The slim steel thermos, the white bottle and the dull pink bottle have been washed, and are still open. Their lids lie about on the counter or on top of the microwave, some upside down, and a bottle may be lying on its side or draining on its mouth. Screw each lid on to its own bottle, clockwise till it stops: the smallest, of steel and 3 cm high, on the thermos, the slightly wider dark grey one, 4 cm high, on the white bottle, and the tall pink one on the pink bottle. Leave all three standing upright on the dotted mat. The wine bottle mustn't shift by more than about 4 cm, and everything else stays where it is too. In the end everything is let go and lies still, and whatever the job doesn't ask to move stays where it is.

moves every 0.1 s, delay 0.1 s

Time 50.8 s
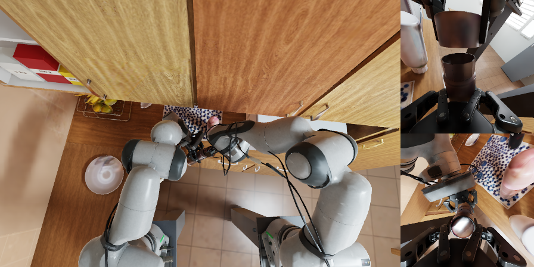C575 R512800306451587491569545557059e583645276 L504827300553563443454464419059e462680278

L498496498
L500497498
L500497499
L500497499
L500497499
L500498499
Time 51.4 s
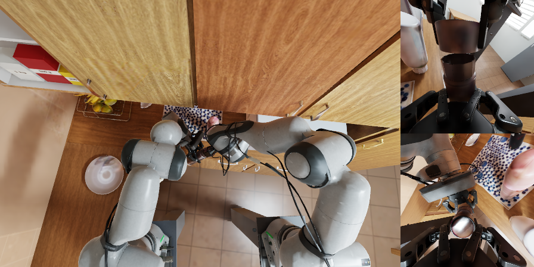C575 R511800306451587491569545557059e583646276 L504826299553563443455464419059e462680278

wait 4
R499501501
R499503501
R497507501
R495510501499501500490
R493511501496507499490
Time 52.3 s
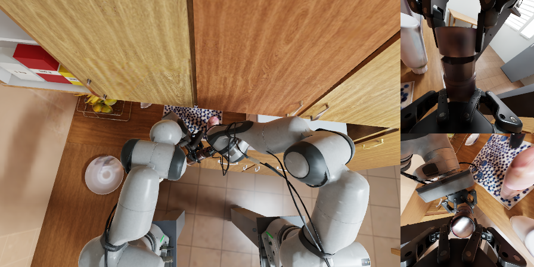C575 R511802306451587491569545557059e582647277 L504826299553562443454464419059e462679278

R493512501493512498490
R493514498493512498490 L502497501
R495516498493512498490 L501497501
R496511499495508499490 L497502501
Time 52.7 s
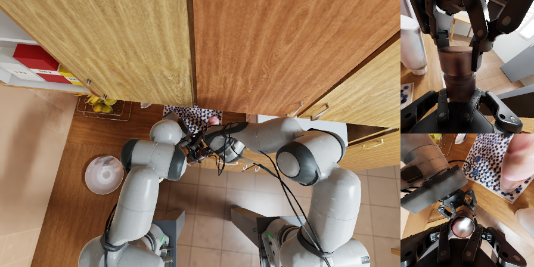C575 R508806306451587491578548540059e579651278 L504825299553562443454464419059e462679278

R497510499498503499490
R498509499
R499509499 L502498500
R500508499 L503496500
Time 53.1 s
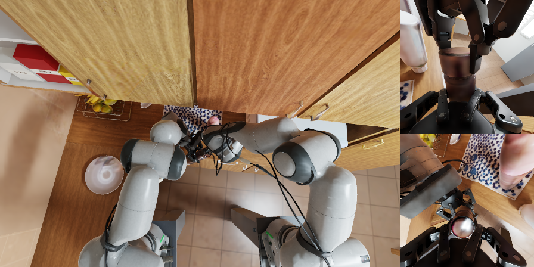C575 R507808306451587491580549535059e577653278 L503827299553563443454464418059e462680278

R500507499 L503496500
R500507499 L503496500
R500507499 L503496500
R499507498 L502497500
R499507498 L502497499
R499507498 L502497499
R499507498 L502497499
R499507498 L502497499
R499507498 L502498499
R499507498 L502498499
R499507498 L502498499
R499507498 L502498499
R499507498 L502498499
R499507498 L502498499
R499507498492513498490 L502498500
R499507498484527497490 L502498499
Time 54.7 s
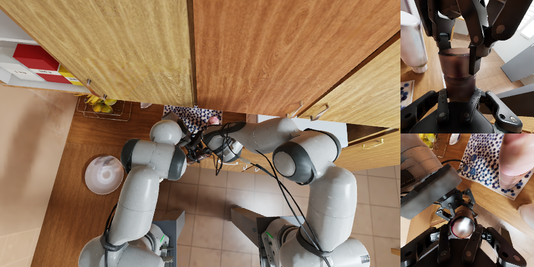C575 R507808306451587491582549529059e577653278 L503826299553563443455464419059e462680278

R498507498482531496490 L501498500
R498506499482531496490 L501498500
R498506498490517497490 L501498500
R498507498498503499490 L502498500
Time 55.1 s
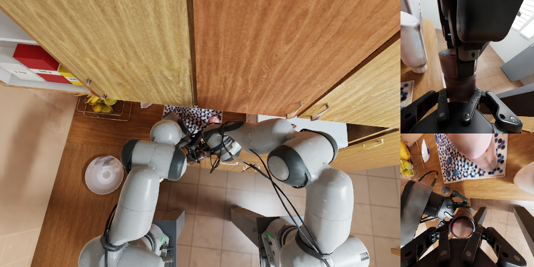C575 R507808306451587491586547481059e573651277 L503826299553563443454464419059e462680278

R498507498
R498507498
R498507498
R498507498
R498507498
R498507498
R498507498
R498507498
R498507498
R498507498
R498507498
R498507498492513499490
R498507498484527497490
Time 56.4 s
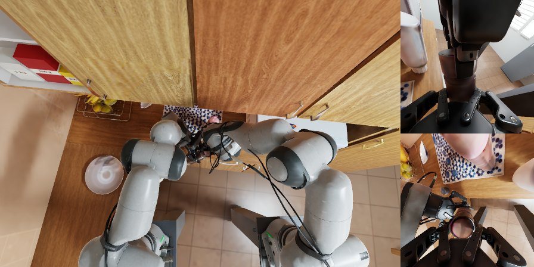C575 R507808306451587491585545475059e572651276 L503826299553563443455464419059e462679278

R498507498482531497490
R497506498482530496490
R497505498490516498490 L499501499
R498504499498503499490 L499502500
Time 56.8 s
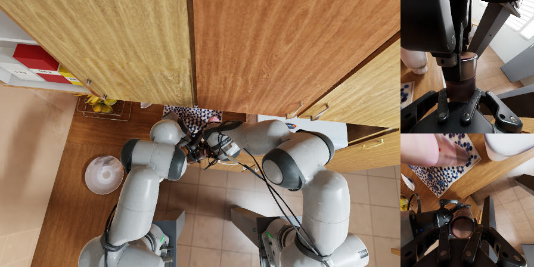C575 R507809306451587491567530432059e569650275 L504825299553562443454464419059e462679278

R498504499 L499502500
R498504499 L499502500
R498504499 L499502500
R498504499 L499502500
R498504499 L499502500
R498504499 L499502500
R498504499 L499502500
R498504499 L499502500
R498504499 L499502500
R498503499 L499501500
R498503500
R498503500
R498503499
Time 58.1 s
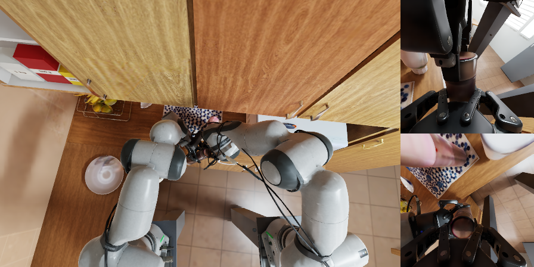C575 R507809306452587491566530431059e568650275 L504826299553562443454464419059e462679278

R499502499
R499502499
R499502500
R499502500
R499502500
R499502499
R499502499
R499502500
R499502500
R499502500496507500490
R499502500491515499490
R499501500484528497490
R499501500479537496490
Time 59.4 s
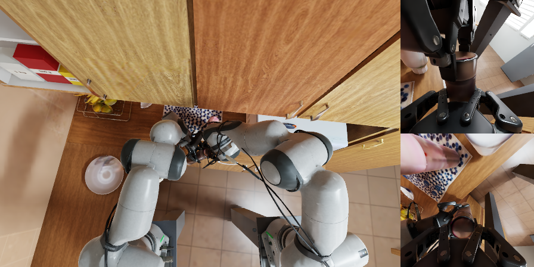C575 R507809306451587491552521417059e568651275 L504826299553563443454464419059e462679278

R498501500477540495490
R498501500476541496490
R498501501476541496490
R499501501477541495490
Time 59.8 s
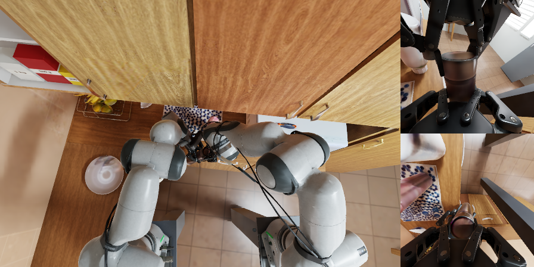C575 R507809305451587490493485401059e565650273 L503826299553563443454464419059e462679278

R499501502477541495490
R499501502478541495490
R499501503483530497490
R500502503489519497490
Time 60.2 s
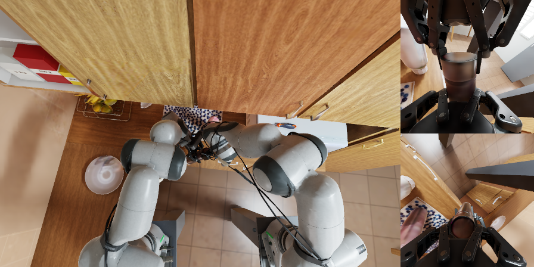C575 R506809305451587490440458432059e562649272 L504826299553562443454464419059e462679278

R501502503494511498490
R502502502499503499490 L498501500
R502502502 L498501501
R502502502 L498501501
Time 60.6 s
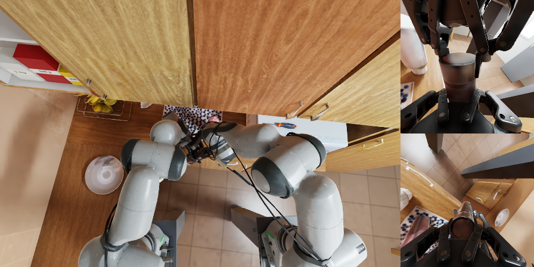C575 R506809305451587490431455444059e561649271 L504826299553562443454464419058e462679278

R502502502 L498501501
R502502502 L498501501
R502502502 L498501500
R503502501 L499501500
R503502501
R503502501
R503502501
R503502501
R503502501
R502501501
R502501501
R502500501500501499531
R501499501500501499531
R504494501500500500531 L500500500
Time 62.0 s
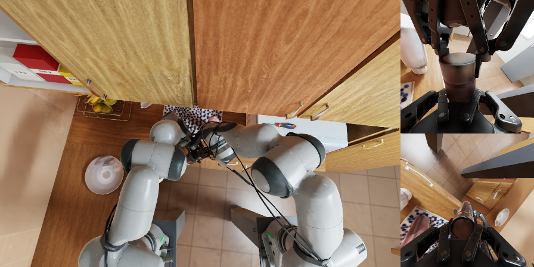C575 R506809305451587491430455444063e562649271 L504826299553562443454464419058e462679278

R503487500500499501523 L501500500
R505479498501495502513 L500500505501498498490
R508475496503490503500 L497499511501496497490
R509477488504481505500 L492498524502491495490
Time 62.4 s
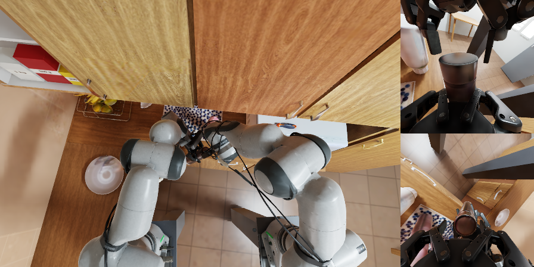C575 R509806306452587491431456442089e563646270 L504825300554562443455464418058e461679278

R509479484506474507500 L489498532503488493490
R505487476508466509500 L487497543505484491490
R502492470510460510500 L487496549506482490490
R500498464509458510500 L488495554506481490490
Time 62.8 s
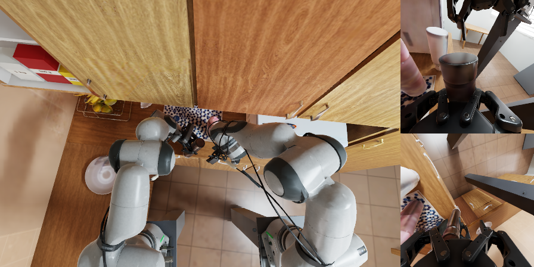C575 R513799300449584481462459417089e568639269 L498824313568559456467472410058e452681280

R499499464509458510500 L490495553506481490490
R499499463508458510500 L492498552507482489490
R500501463508458509500 L491500550508482490490e469523497
R500501464507459509500 L491506546509481490490e471528495
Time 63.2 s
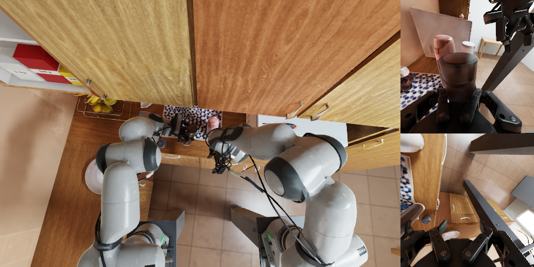C575 R514800284457581460534474410089e567640269 L492821338586549487493486401058e437688280

R500501466506460509500 L492510542509481490490
R501500472505467507500 L496516530508485492490
R501499478504474505500 L499520523508489494490
R501498485502483504500 L500518515506492496490
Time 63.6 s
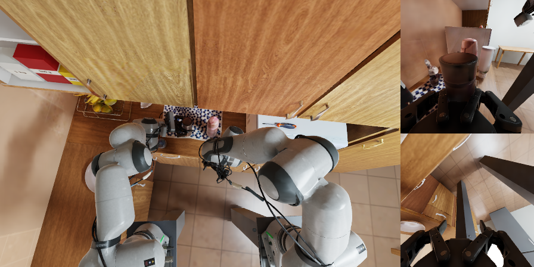C575 R514802271473581449579488439089e564640267 L488826353592537514516497401058e428700277

R501497491501490502500 L498518509503495497490
R501496496500496502500 L500514504
R500496496 L502509503
R499496497 L502506501
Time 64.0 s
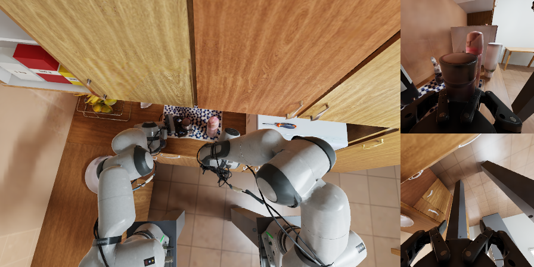C575 R514802268477582447586491449089e562640267 L488832356592533521522501402058e428710274

R498496497 L501505501
R498496497 L500505500
R500497498 L500504500
L500504500
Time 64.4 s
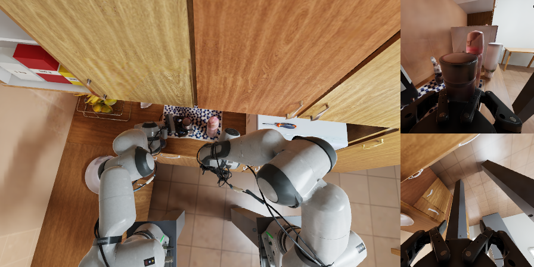C575 R514801268477582447586492449089e562640266 L488833356592533521522500402058e428712274

L500504500
L500504499
L500504499
L500504500
L500504500
L500504499
L500504499
L500504499
L500504499
L500504499
L500504499500499501531
L500504499500499501531
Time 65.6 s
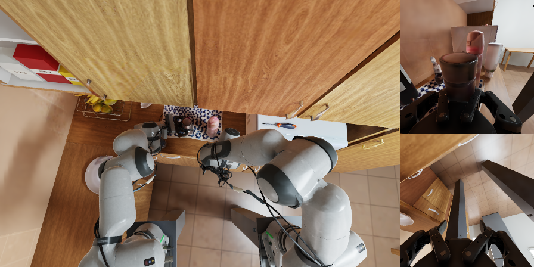C575 R514801268477581447586492449089e563640266 L488833356592533521522500402058e429712274

L497503499500499501531
L496496499500500499523
L486492498500500500514
L479490494500500500505
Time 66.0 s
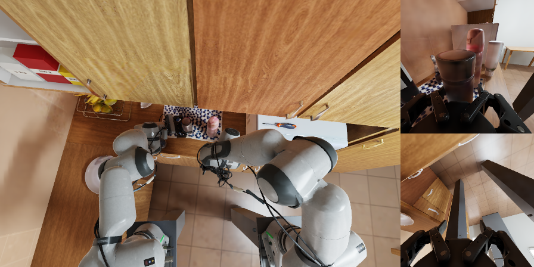C575 R514801268477581447586492449089e562640266 L487834356592534521522501403087e428711274

R502501502500496500500 L471487491498498500500
R503501503500493500500 L467487490496496500500
R508504508499485499500 L469489490491489501500
R513507511498478499500 L473491491487483503500
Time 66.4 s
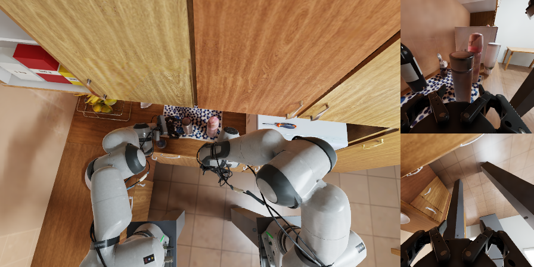C575 R515801268479581446589492454089e562640266 L476830353591535523525498403089e422704275

R518510518498469498500 L481495488482477506500
R521511521498463498500 L484496489478473507500
R522512524497461496500 L485496486477472508500
R522513525497461496500 L485495486477472509500
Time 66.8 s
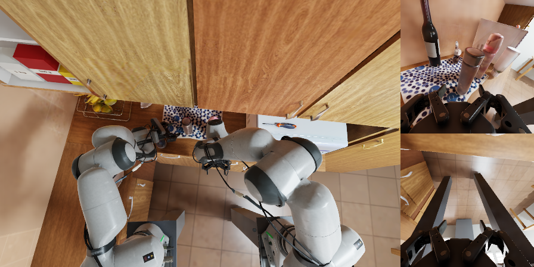C575 R523804275511580441599490506089e555647266 L464829349574553541561474425089e418685277

R522514527497460496500 L483494485476474509500
R520514527497460496500 L484493484476477508500
R516514527497462495500 L482494485477480506500
R515515528497463495500 L480495484477482506500
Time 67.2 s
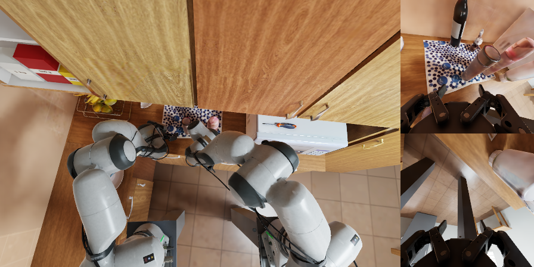C575 R531808284544576452582488556089e546657265 L458828343552574543584464460089e421673277

R513515527497465494500 L480498485479486505500
R510515526497466493500 L482500487481488504500
R506516525498467491500 L482506488483492504500
R504516526498467490500e483527487 L479509488484495506500
